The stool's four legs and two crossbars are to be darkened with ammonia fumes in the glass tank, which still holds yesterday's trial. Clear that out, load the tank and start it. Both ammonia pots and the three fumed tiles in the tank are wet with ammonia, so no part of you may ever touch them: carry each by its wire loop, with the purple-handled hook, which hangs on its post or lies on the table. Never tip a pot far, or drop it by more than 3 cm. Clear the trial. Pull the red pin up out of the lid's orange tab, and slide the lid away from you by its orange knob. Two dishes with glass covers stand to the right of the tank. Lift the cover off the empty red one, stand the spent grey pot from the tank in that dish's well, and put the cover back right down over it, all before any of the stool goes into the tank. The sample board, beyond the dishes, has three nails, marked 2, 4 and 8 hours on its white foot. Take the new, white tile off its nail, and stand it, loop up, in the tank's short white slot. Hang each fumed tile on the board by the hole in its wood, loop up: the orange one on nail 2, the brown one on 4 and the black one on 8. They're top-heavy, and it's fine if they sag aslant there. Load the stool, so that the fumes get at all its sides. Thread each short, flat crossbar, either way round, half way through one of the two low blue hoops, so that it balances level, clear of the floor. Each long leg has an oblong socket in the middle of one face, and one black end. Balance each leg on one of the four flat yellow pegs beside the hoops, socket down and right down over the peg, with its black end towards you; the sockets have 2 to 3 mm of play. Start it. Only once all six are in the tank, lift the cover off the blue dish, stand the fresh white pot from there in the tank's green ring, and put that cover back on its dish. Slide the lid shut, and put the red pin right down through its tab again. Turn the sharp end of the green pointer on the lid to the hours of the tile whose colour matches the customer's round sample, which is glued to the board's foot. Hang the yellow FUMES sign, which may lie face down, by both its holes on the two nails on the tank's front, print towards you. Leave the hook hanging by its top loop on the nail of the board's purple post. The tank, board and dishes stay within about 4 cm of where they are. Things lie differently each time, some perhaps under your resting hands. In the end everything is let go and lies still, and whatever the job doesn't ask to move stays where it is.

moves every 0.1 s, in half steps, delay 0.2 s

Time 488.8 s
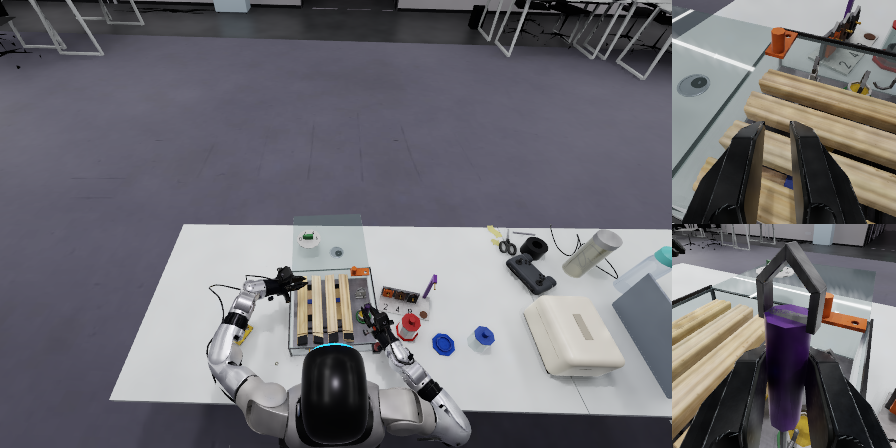C549 R528726354453509588588501548017e577719276 L483722374583538540544499410013e436702309

hold
R501504498
R501504498
R501504498
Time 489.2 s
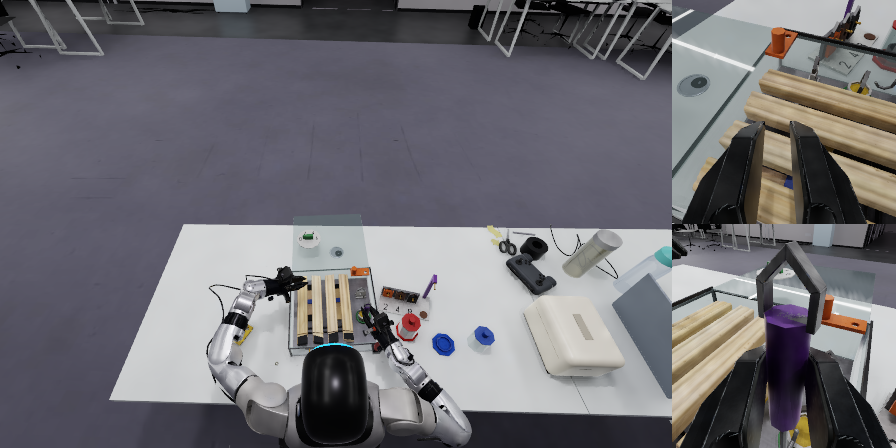C549 R528726353453509588588500547017e577719275 L483722374583538540544499410013e436702309

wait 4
R500476500
R498450499
R497432500
R496428499
R525450511
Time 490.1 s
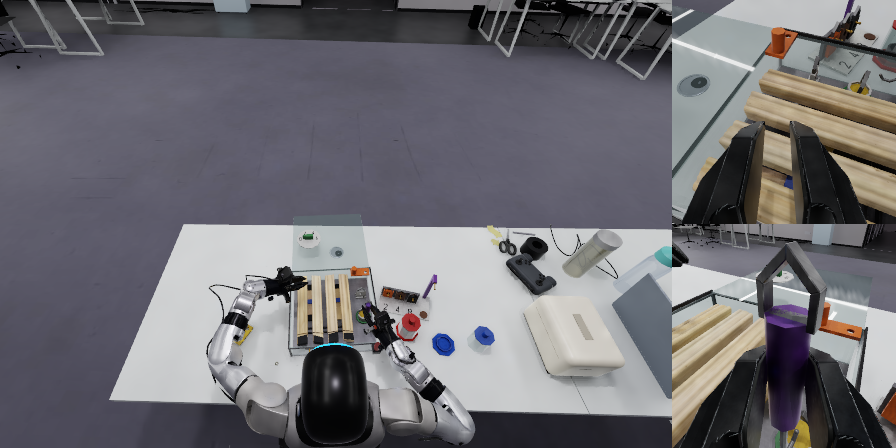C549 R529721353453509588588499547017e579716276 L483722374583538540544499410013e436702309

R554470523497502500490
R572482533497504497490
R578482535
R582488533502504501490
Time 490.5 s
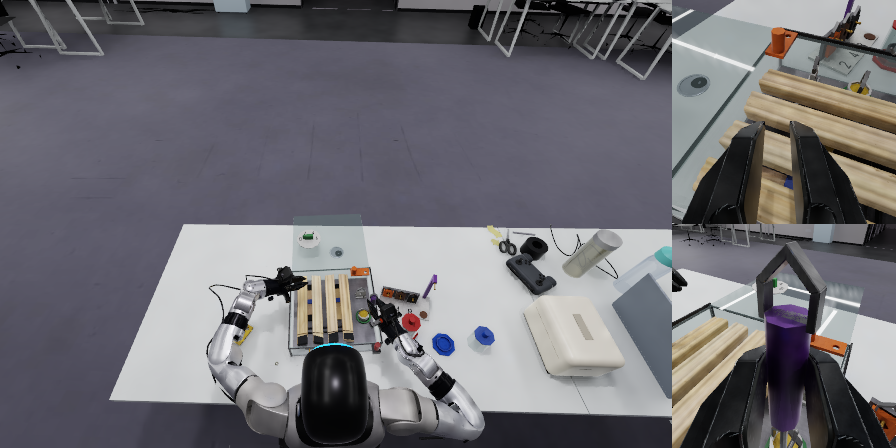C549 R534714355453512587588499548017e582710278 L483722374583538540544499410013e436702309

R585490533502506501490
R586492532502506501490
R587496530502506501490
R589500528502506501490
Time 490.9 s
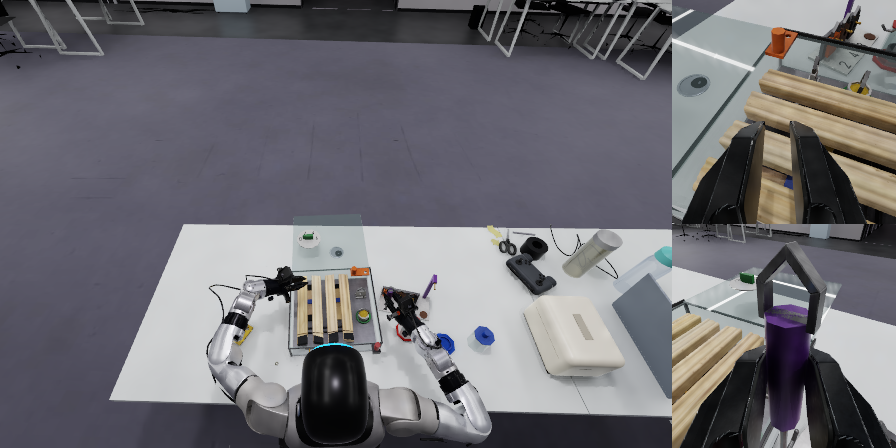C549 R546713360454513588588499547017e584706276 L483722374583538540544499410013e436702309

R590504524503508500490
R591508520504508498490
R588512517504508498490
R583522508504510501490
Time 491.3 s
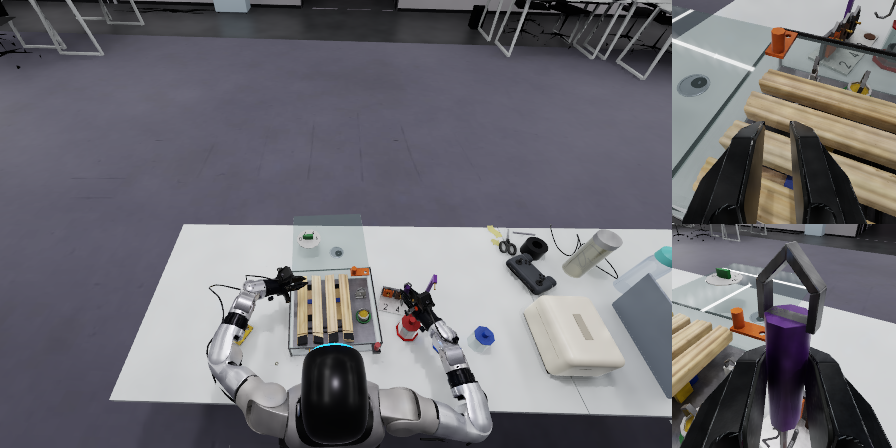C549 R560715364455514588589500545017e584706276 L483722374583538540544499410013e436702309

R579536499503512503490
R575540493503512500490
R562542495503514500490
R547540498504514501490
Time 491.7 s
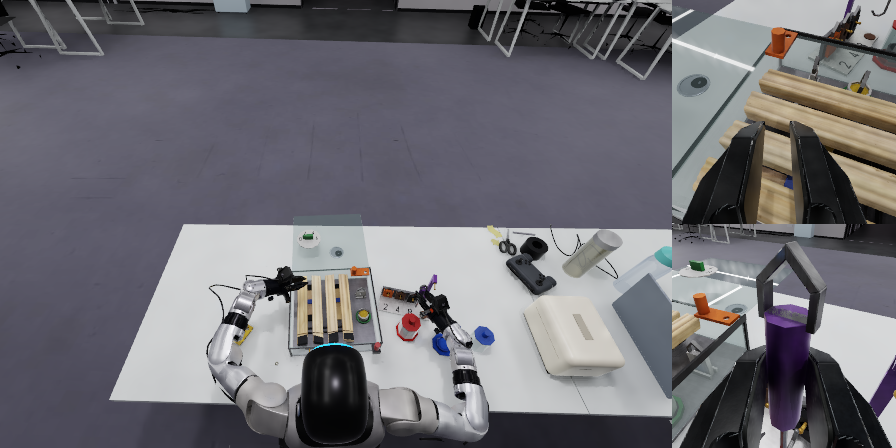C549 R573721364460513591591500541017e583709277 L483722374583538540544499410013e436702309

R535534499506512502490
R530528499504510501490
R524522500503510500490
R521516500503508500490
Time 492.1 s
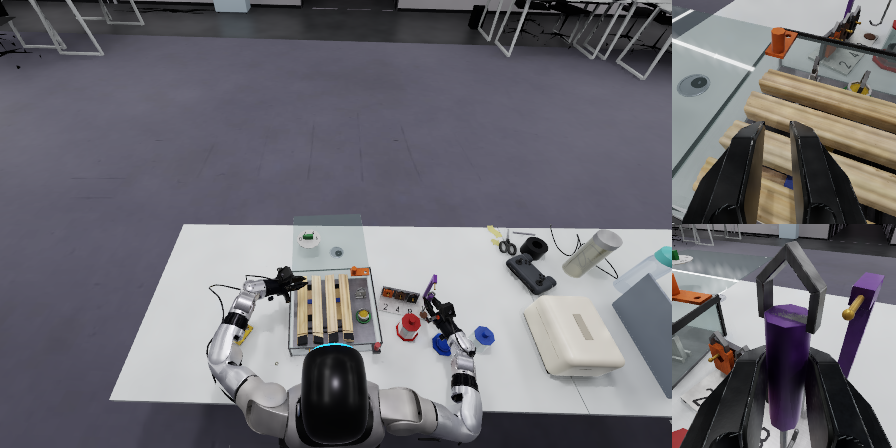C549 R580728363466511593594501534017e581713277 L483722374583538540544499410013e436702309

R516508506
R512502513
R510502516
R510504516
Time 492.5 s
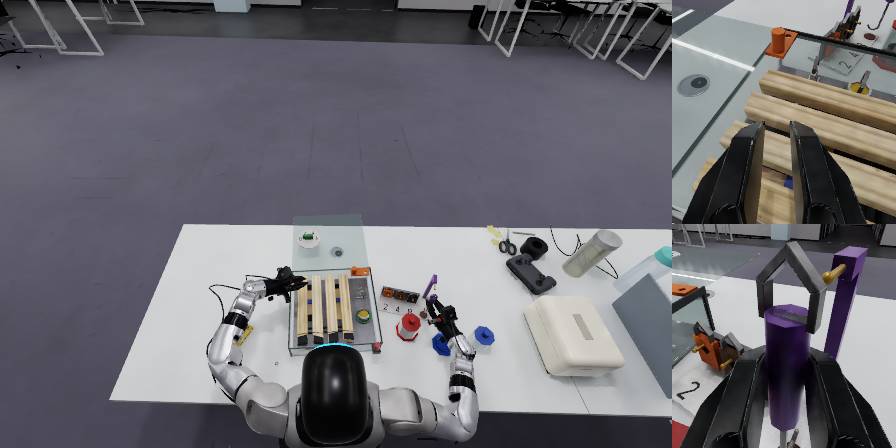C549 R583731364469510595595500531017e580715278 L483722374583538540544499410013e436702309

R508504515
R508502509
R505500504
R504498501
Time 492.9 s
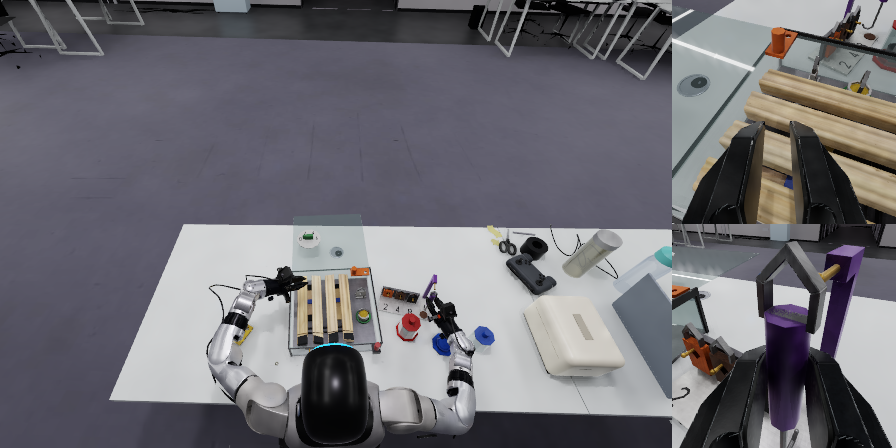C549 R584732366469510595595500531017e579716281 L483722374583538540544499410013e436702309

R504496501
R504496501
R504496501
R503496503
R502496501
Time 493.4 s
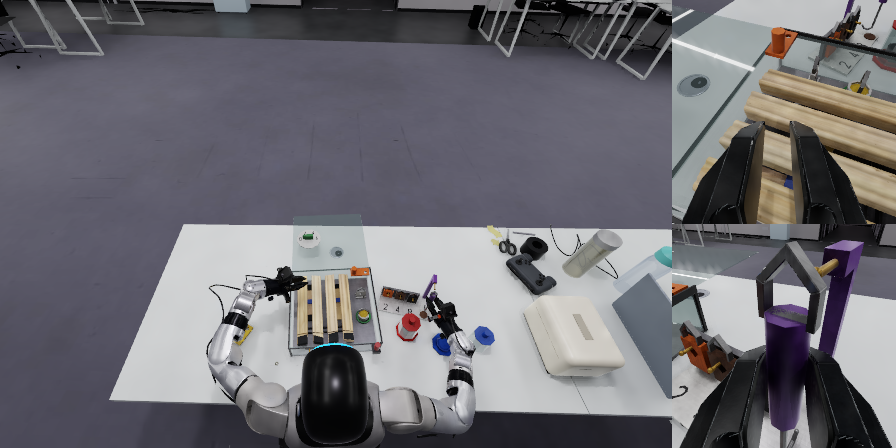C549 R584733366469510595595500531017e579716281 L483722374583538540544499410013e436702309

R502496501
hold
hold
R502498507
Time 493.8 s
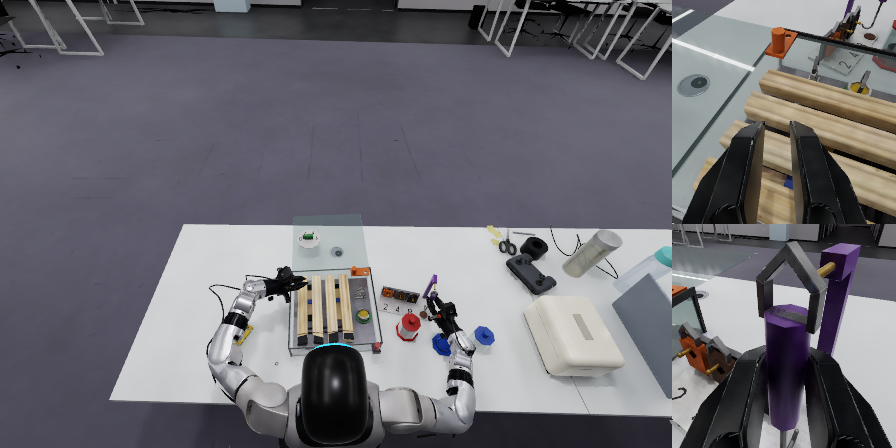C549 R584732367470510595595500530017e579716282 L483722374583538540544499410013e436702309

R502498513
R504502520
R504508520
R504510514
